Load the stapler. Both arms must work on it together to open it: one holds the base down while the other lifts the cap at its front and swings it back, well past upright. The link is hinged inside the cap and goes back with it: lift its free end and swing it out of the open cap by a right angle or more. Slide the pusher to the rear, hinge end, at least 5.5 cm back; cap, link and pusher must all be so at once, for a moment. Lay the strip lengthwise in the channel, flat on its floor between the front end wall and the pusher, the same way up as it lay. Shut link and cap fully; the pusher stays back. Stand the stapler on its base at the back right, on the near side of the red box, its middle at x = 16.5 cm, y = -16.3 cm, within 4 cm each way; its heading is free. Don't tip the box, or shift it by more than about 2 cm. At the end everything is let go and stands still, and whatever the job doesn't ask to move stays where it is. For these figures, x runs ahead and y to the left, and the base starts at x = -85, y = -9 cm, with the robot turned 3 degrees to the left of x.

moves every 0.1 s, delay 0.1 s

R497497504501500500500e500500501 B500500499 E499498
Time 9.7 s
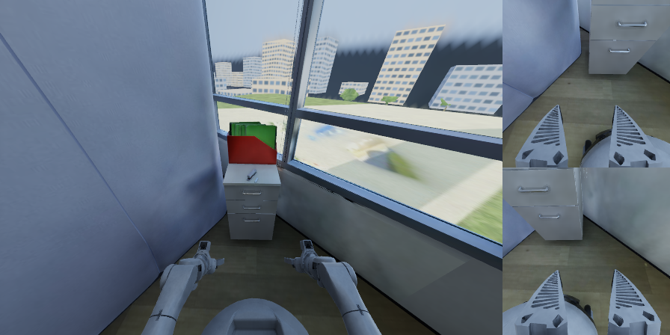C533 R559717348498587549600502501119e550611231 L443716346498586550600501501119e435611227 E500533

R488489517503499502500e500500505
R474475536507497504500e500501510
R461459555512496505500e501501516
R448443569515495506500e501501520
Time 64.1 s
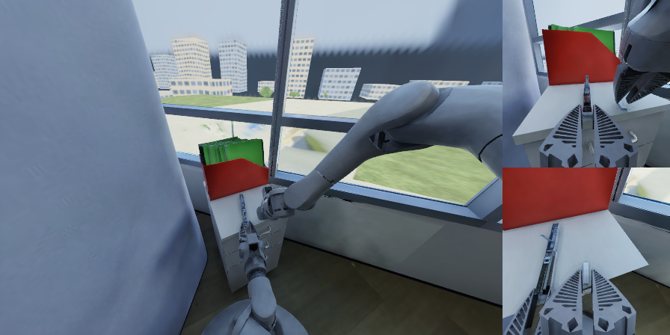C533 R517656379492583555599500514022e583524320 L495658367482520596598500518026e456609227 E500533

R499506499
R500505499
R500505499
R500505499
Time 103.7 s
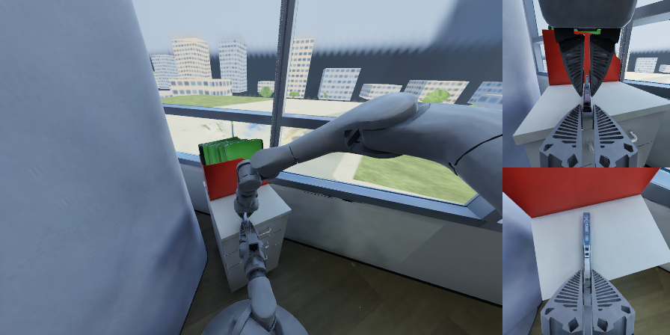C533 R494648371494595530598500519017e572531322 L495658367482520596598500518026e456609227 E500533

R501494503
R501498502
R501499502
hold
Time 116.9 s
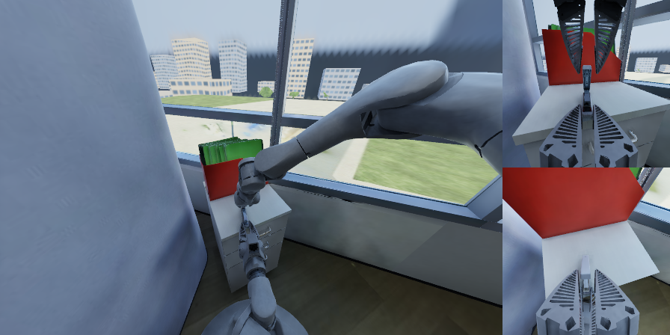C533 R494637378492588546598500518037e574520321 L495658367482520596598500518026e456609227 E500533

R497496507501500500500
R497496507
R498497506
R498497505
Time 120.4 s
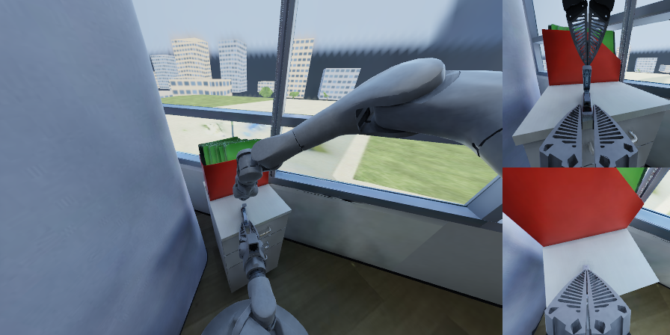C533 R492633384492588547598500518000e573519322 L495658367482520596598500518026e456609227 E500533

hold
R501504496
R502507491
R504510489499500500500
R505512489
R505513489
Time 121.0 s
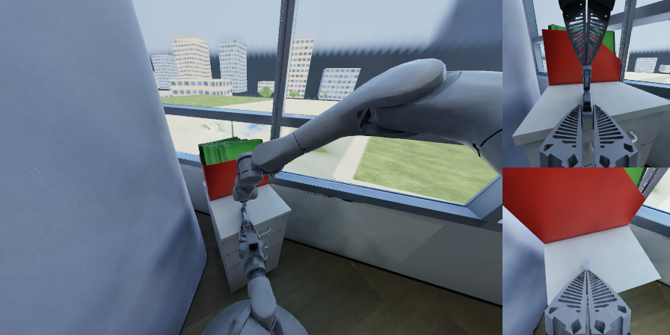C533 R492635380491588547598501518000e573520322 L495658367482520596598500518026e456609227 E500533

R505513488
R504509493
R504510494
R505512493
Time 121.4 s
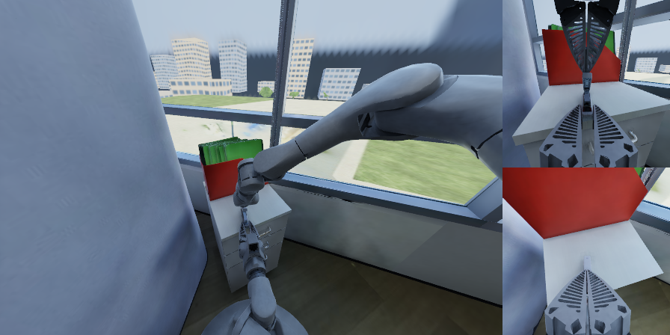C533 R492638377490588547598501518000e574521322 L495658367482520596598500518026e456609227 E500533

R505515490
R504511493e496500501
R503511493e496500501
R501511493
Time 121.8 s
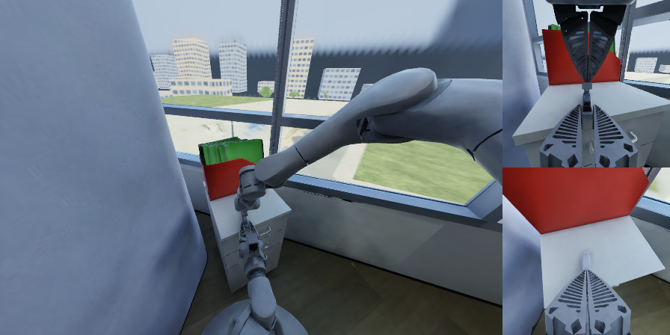C533 R494643374491588547598501518000e574522322 L495658367482520596598500518026e456609227 E500533

R502513492
R502512493
R501511496
R501512499
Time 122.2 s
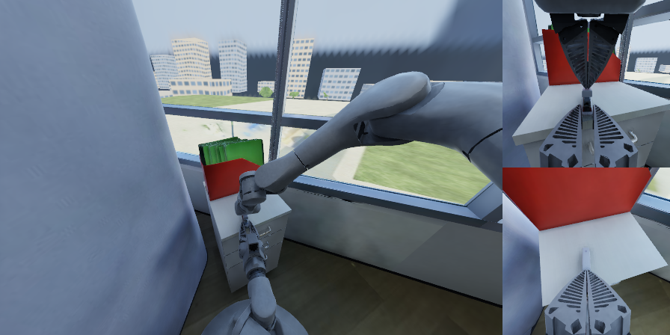C533 R494646372491588547598501518000e573523322 L495658367482520596598500518026e456609227 E500533

R500511500
R500509500
R501507500
R501505500
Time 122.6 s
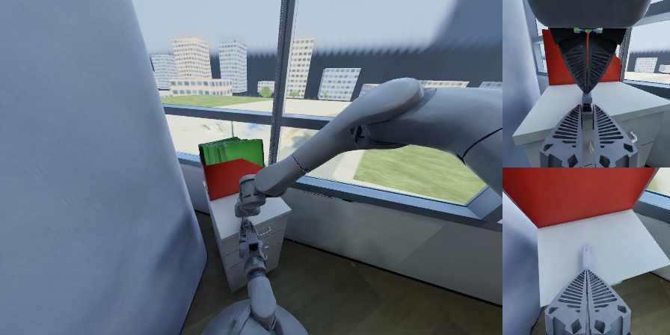C533 R494649372491588546598501518000e572525322 L495658367482520596598500518026e456609227 E500533

R501504501e496499501
R501504501
R502503501
R502503501
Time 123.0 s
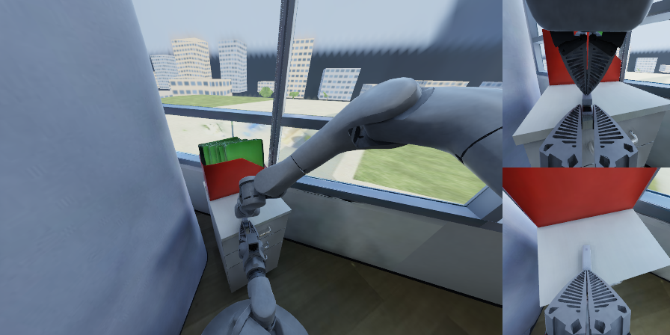C533 R494649372491588547598500518000e572523322 L495658367482520596598500519026e456609227 E500533

R502480502
R502457503
R501441507501500500540
R502439508501500499540
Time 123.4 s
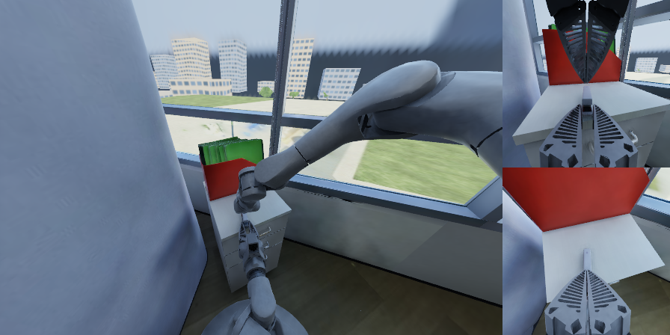C533 R493639371491588546598501518005e573518321 L495658367482520596598500519026e456609227 E500533

R502438508500500499529
R502437508500500499506
R503461508
R503485507
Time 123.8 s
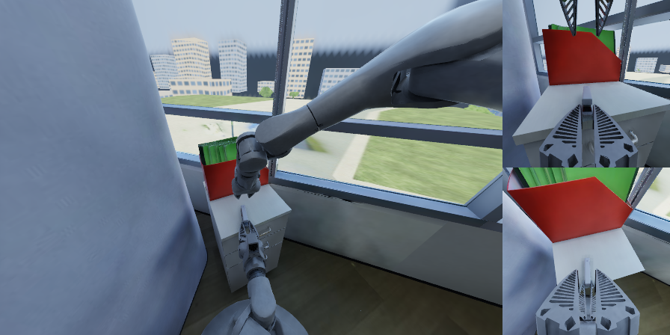C533 R493614374491588546598501519038e577505318 L495658367482520596598500519026e456609227 E500533

R504499502
R503500501
R503501501
R502501500
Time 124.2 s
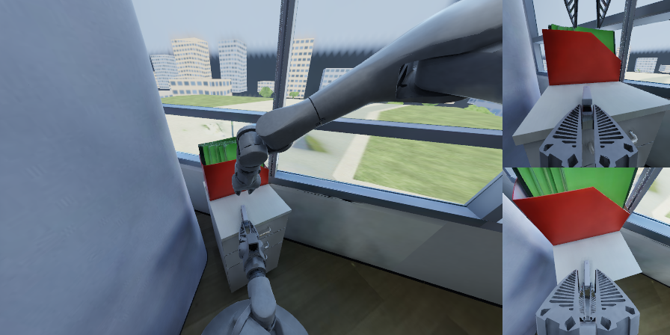C533 R493614374491588546598500518038e577503317 L495658367482520596598500519026e456609227 E500533

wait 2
L503493503
L505486506
L506490510
L507497513500502500490
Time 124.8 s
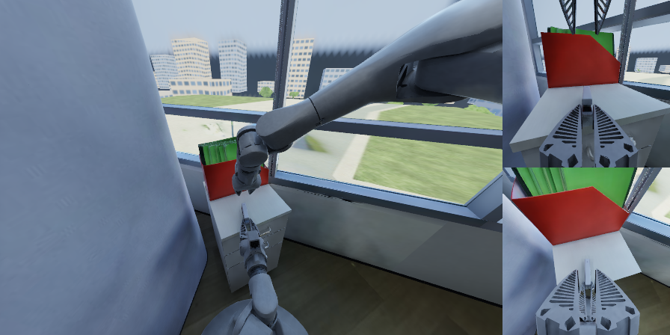C533 R494614374491588546598500518038e577503317 L496654369482520596598500519026e456609228 E500533

L508500515500503500490
L506502515499503500490
L505503515499503500490
L503502510e494502513
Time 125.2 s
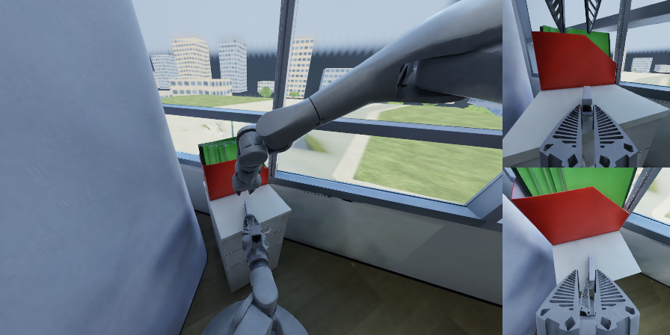C533 R494614374491588546598500518038e577503317 L500654374486520597599500514026e456610231 E500533

L503502510500502500490e493502514
L504502513
L506502515500503500490
L508501515499503500490
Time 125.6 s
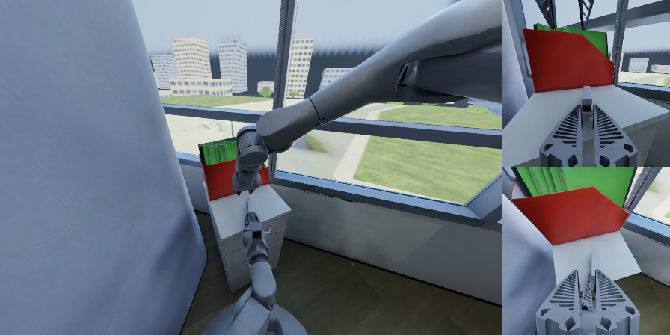C533 R494614374491588546598500518038e577503317 L502654378489520597599500511026e455610236 E500533

L506502515499503500490
L503502511
L503502511500502500490
L504503512
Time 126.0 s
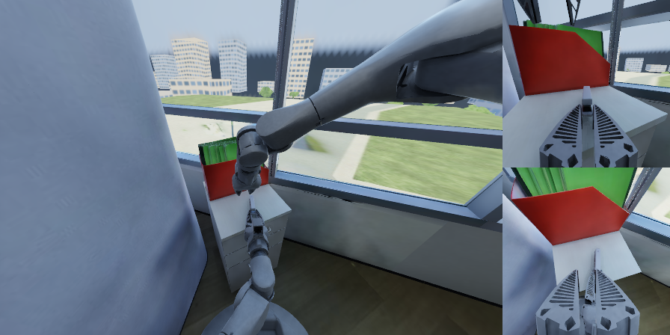C533 R494614374491588546598500518038e577503317 L505653382492520598600500508026e455611239 E500533

L505502515500502500490
L506500515500503499490e495500517
L505500516500503499490e494500517
L503501511
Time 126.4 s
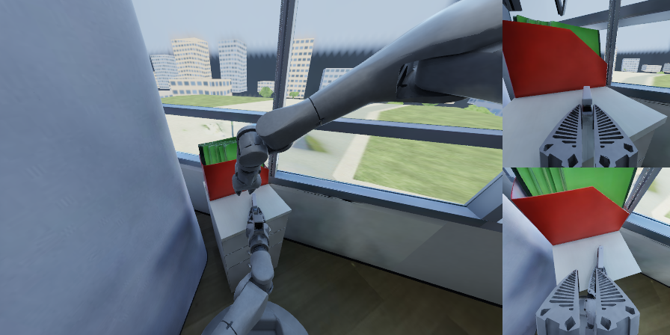C533 R494614374491588546598500518038e577503317 L507654388496520598600500504026e455611244 E500533

L504502511499502501490
L506502512499502500490
L506501515500503500490
L506501515
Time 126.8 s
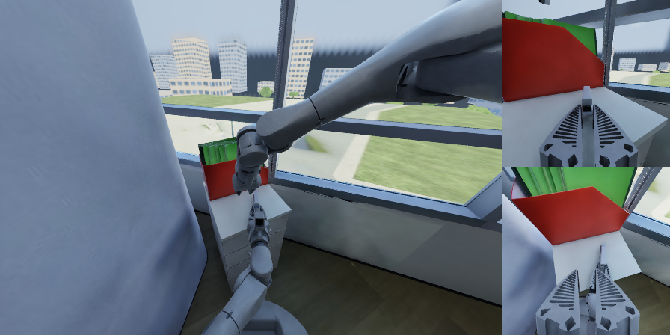C533 R494614374491588546598500518038e577503317 L510654392500520598600500500026e454610248 E500533

L505500516500502499490
L504499512
L503499512500502500490
L505500513500503500490
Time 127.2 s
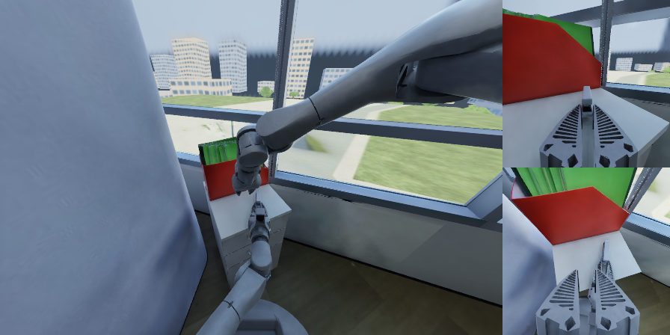C533 R494614374491588546598500518038e577503317 L513654396503520598600500497026e455610253 E500533

L505501515
L504502515500502500490
L506500516500503499490e497497517
L503499512
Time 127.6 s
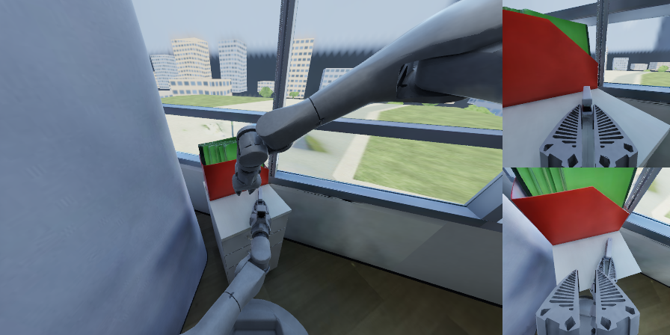C533 R494614374491588546598500518038e577503317 L515655401506521598600500493026e455609258 E500533

L504498512500502500490
L506499513500502500490
L507500515500503500490
L507500515500503499490
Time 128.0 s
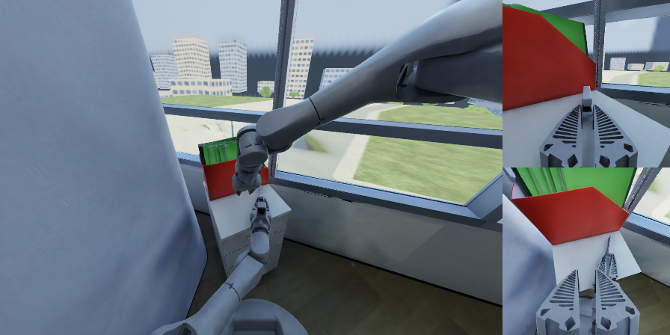C533 R494614374491588546598500518038e577503317 L517654405509520597600501491026e455608262 E500533

L506498515500502499490
L503498511
L503502511
L503507512
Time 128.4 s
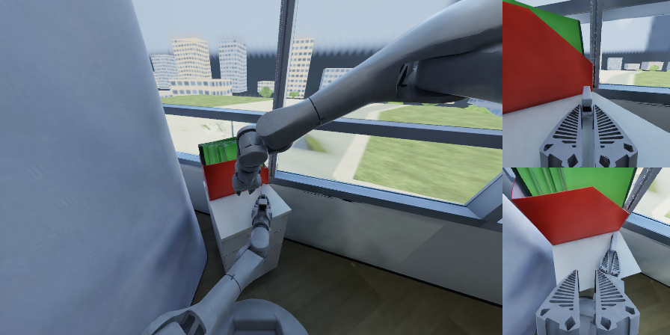C533 R494614374491588546598500518038e577503317 L520655409512521597599501488026e456606267 E500533

L502505510
L501502506
L499503503e497497508
L499503502e496498508
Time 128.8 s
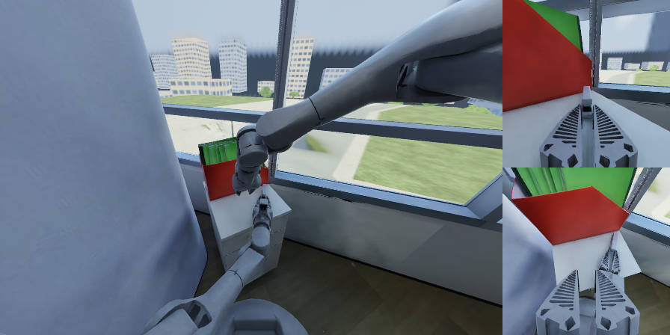C533 R494614374491588546598500518038e577503317 L522657411512521597599500488026e457605271 E500533

L496502503
L496501503500500500520
L497500502500500500520
L499500501500500499515
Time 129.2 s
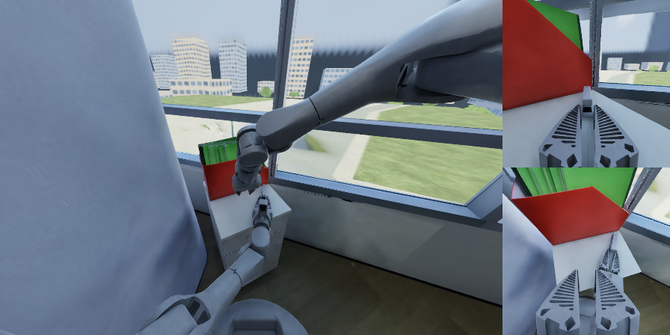C533 R494614374491588546598500518038e577503317 L521657412512520597599501488042e457604272 E500533

hold
hold
hold
hold
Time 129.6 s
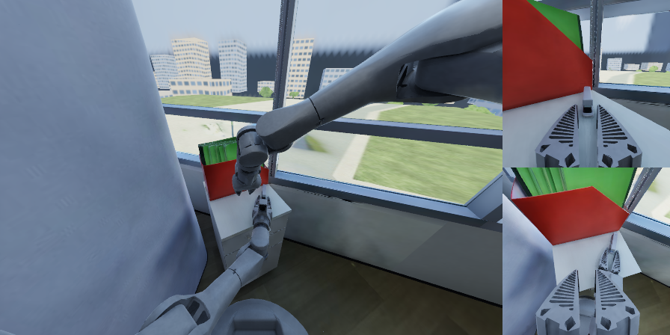C533 R494614374491588546598500518038e577503317 L521657412512520597599500488044e456605271 E500533

L499498495
L498496490
L497498485
L497498484
L497498485
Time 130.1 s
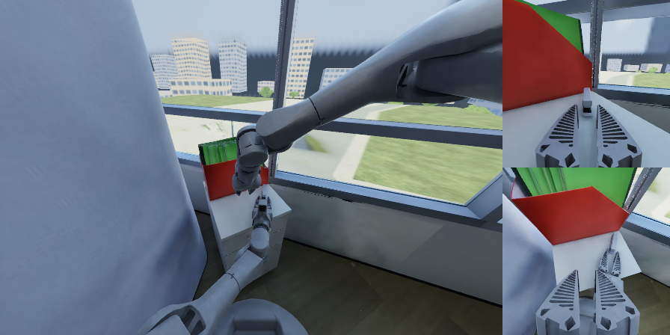C533 R494614374491588546598500518038e577503317 L520655408513520597599499487044e454606267 E500533

L497500489
L497492489
L497482487
L497478484
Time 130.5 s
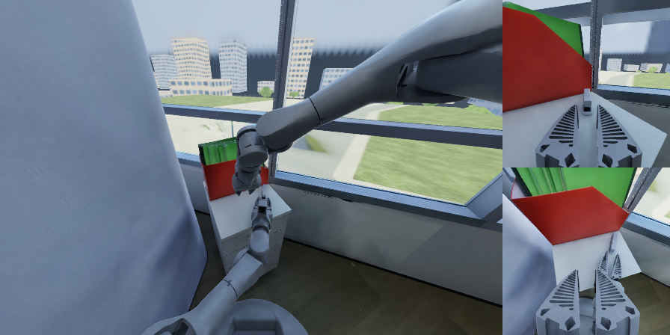C533 R494614374491588546598500518038e577503317 L520650404513520597599499487044e452608262 E500533

L497479483
L498489489
L498498495
L498502498
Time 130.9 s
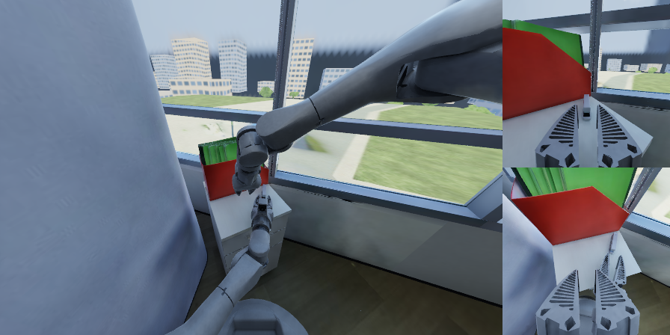C533 R494614374491588546598500518038e577503317 L519644400513520597599499487044e449609256 E500533

L499501499
L499502499
hold
hold
